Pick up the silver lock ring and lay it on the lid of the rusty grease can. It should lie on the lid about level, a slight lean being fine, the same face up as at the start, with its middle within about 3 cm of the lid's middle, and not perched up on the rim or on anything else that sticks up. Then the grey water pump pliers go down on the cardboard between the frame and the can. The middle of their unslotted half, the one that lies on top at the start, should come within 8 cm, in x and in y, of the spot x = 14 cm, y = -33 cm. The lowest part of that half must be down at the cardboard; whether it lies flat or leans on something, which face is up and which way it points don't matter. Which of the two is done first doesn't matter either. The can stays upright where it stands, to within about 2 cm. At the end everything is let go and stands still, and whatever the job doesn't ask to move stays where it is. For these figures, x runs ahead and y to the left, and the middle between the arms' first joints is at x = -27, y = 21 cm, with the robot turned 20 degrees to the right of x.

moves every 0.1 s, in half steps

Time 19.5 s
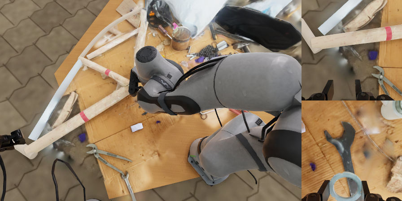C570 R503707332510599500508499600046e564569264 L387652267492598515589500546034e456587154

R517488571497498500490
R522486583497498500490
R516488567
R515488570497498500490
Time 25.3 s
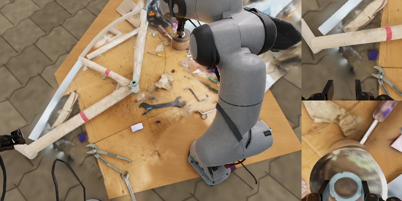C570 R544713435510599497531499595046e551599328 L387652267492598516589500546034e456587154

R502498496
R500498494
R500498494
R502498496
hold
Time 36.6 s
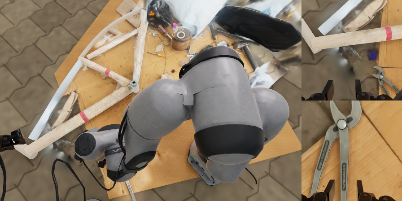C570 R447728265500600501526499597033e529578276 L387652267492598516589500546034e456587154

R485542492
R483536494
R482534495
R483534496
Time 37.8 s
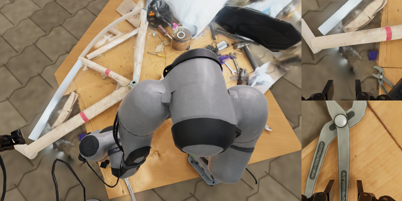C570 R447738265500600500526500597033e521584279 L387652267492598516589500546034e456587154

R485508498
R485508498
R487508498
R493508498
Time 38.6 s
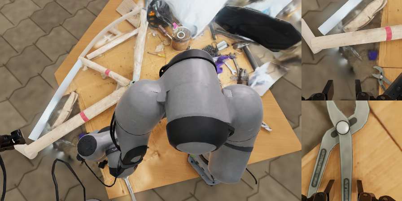C570 R445740264500600499527500596033e518585280 L387652267492598516589500546034e456587154

R504496502
R504498502
R504498502
R504498502
R504496502
R503496500
R501496501
hold
R501496501501500501466
R501496501501500501467
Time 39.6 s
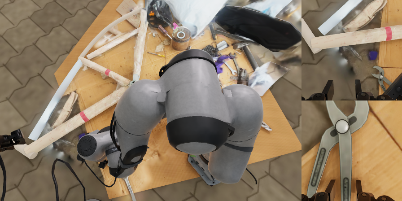C570 R445740264501600500527500596025e518585280 L387652267492598516589500546034e456587154

R503496500501500501469
R504498502500500500479
R504498502500500500483
R504498502500500500483
R504498502500500500483
R504498502
R504498502
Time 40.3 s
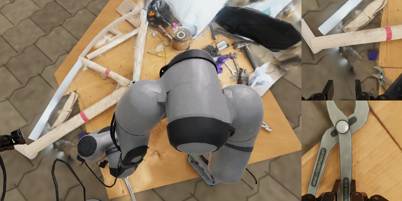C570 R445740264501600500527500596016e519585280 L387652267492598516589500546034e456587154

hold
hold
hold
hold
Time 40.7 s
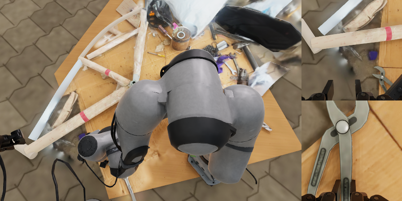C570 R446739265501600500527500596016e519585280 L387652267492598516589500546034e456587154

R496498498
R496498498
R496498498
R496498498
R496476501
R497456503
R504420510500504500490
R509392519500508500490
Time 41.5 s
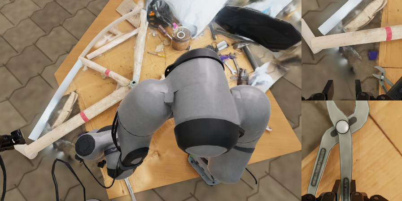C570 R445734265500600500530500595016e523582278 L387652267492598516589500546034e456587154

R522378539500522500490
R533376554501534499490
R549390574501542499490
R560406586501546499490
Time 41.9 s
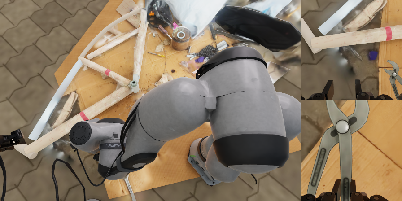C570 R447718270500600499544500590016e536575273 L387652267492598516589500546034e456587154

R563432589501546499490
R563450589501542499490
R553468579500536500490
R551478576500538500490
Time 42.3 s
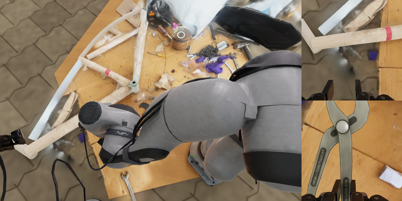C570 R456709285500600500565500576016e549571266 L387652267492598516589500546034e456587154

R549484577500540500490
R547488571500538500490
R546490574499538499490
R548492578499540499490
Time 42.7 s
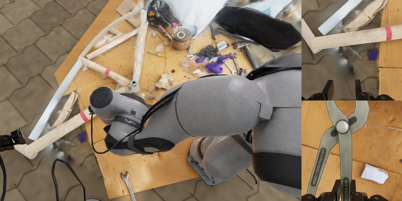C570 R463707296500600500578500563016e553570265 L387652267492598516589500546034e456587154

R542492573499538499490
R545492575499540499490
R546492577499540499490
R542492570499538499490
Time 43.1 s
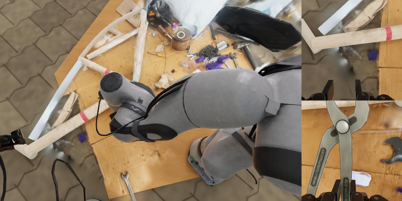C570 R469706307500600500588500547016e555570265 L387652267492598516589500546034e456587154

R544492574499540499490
R543494577499540499490
R541494571499538499490
R545494575499538499490
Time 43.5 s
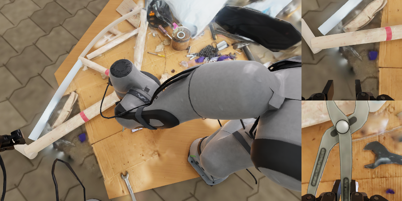C570 R476706318500600500595500530016e556570265 L387652267492598516589500546034e456587154

R546494580499540499490
R544494574499538499490
R545494578499540499490
R545494581500540497490
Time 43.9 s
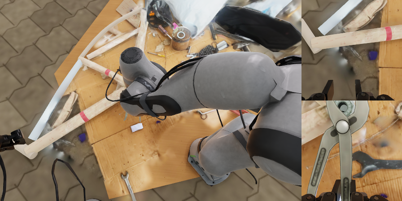C570 R483705329499600499599501511016e557570267 L387652267492598516589500546034e456587154

R541494577500536497490
R540492582500538497490
R542492590500540497490
R537492585499536496490
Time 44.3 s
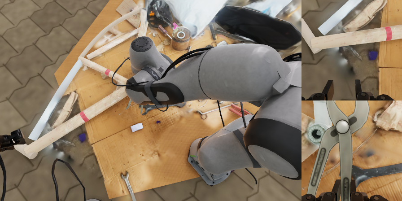C570 R490704339498600500600502491016e558570268 L387652267492598516589500546034e456587154

R540496591499536496490
R540498594497538494490
R536502589497536494490
R536506592496538496490
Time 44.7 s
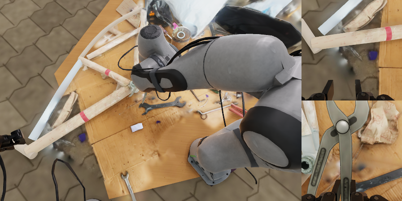C570 R496702350498600501596502473016e558570271 L387652267492598516589500546034e456587154

R538508595496538496490
R536508592496536496490
R538508595496538496490
R541508598496540496490
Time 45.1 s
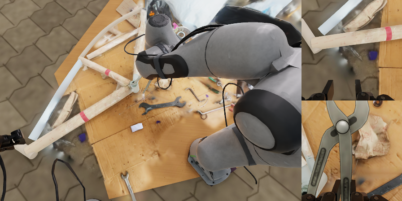C570 R502701360498600501590502457016e557570275 L387652267492598516589500546034e456587154

R539510592496536496490
R541512595495536494490
R543516599495538494490
R540518594495536494490
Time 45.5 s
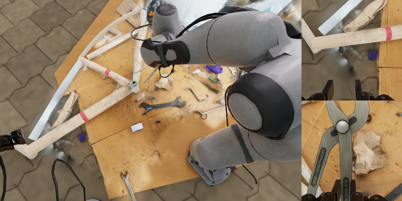C570 R509701372497600501579502439016e557571281 L387652267492598516589500546034e456587154

R541526598496538496490
R543532599496540496490
R539534592496536493490
R533556586496526493490
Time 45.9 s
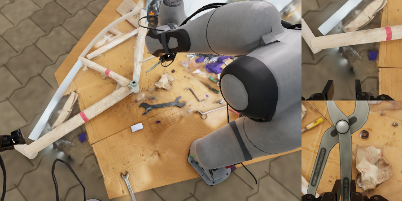C570 R514702382497600501568502427016e556573288 L387652267492598516589500546034e456587154

R526576579497516494490
R522590575496510496490
R516606564497506497490
R510616556
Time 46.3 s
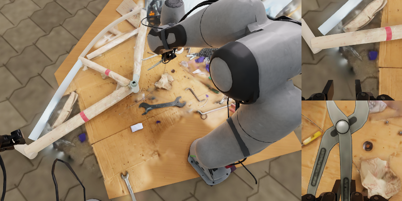C570 R518712389498600499562500422016e553577299 L387652267492598516589500546034e456587154

R505610544
R504606537
R503596533
R503584530
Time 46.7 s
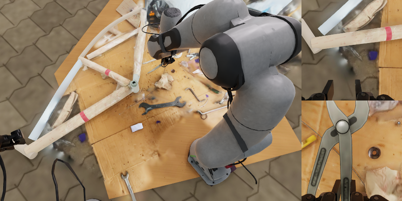C570 R518725391499600499562500421016e550582307 L387652267492598516589500546034e456587154

R504564528
R505556526
R505552526
R505550523
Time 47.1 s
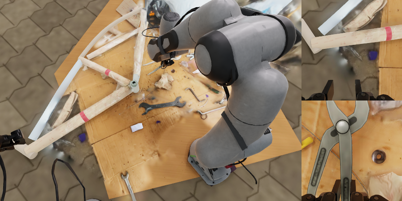C570 R518730392499600499562500421016e549585311 L387652267492598516589500546034e456587154

R505548523
R505546520
R505544520
R505544520
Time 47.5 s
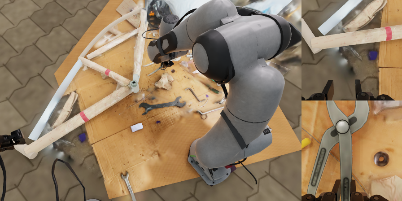C570 R518734392499600499562500421016e548586313 L387652267492598516589500546034e456587154

R505544520
R505542520
R505536517
R505530517
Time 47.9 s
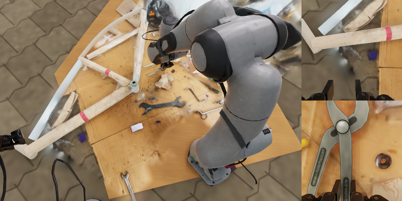C570 R518736393499600499561500421016e548588315 L387652267492598516589500546034e456587154

R505526517
R505524517
R505524517
R505524514
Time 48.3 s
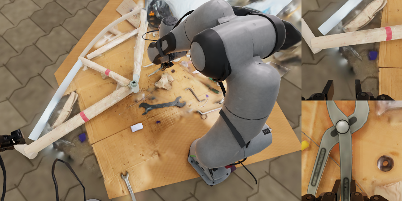C570 R518737394499600499562500421016e548588316 L387652267492598516589500546034e456587154

R502518511
R501512507
R500502503
hold
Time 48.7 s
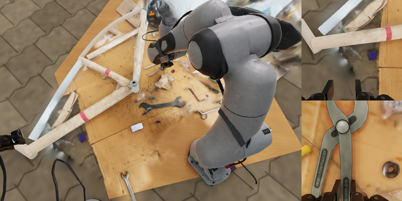C570 R518739395500600499562500422016e547590318 L387652267492598516589500546034e456587154

R502500496
R502500496
R502500496
R502500496
R502500496
R502500496
R502500496
R502500496
R502500496
R500500494
R500500494
R500500494
R500500494
R499500496
R499500496
R499500496500500500514
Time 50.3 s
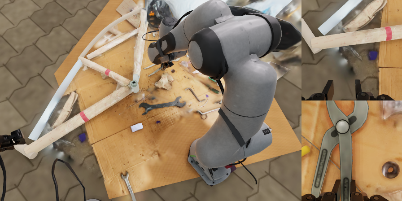C570 R518739395499600499562500422016e547590318 L387652267492598516589500546034e456587154

R500498497500500500513
R500498497500500500513
R500496497500500500507
R501476499
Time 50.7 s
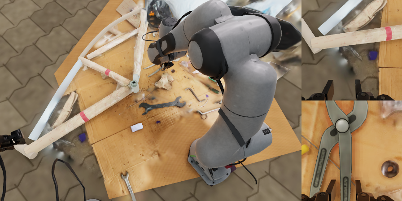C570 R518739395500600499562499422029e547590317 L387652267492598516589500546034e456587154

R500454500
R501416499
R502386496
R503358494
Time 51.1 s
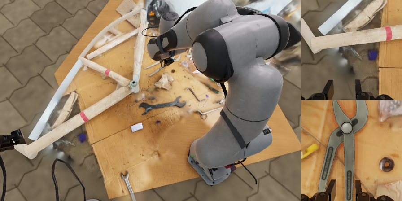C570 R518732396499600499562500422030e548587314 L387652267492598516589500546034e456587154

R503342492
R503336489
R503336489
R502384490
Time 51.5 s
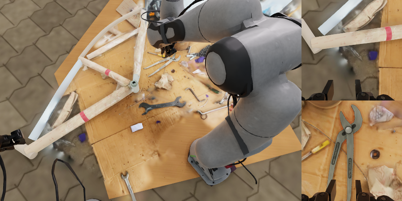C570 R518707395500600500562500422030e553578301 L387652267492598516589500546034e456587154

R500432494
R499474496
hold
R497504500
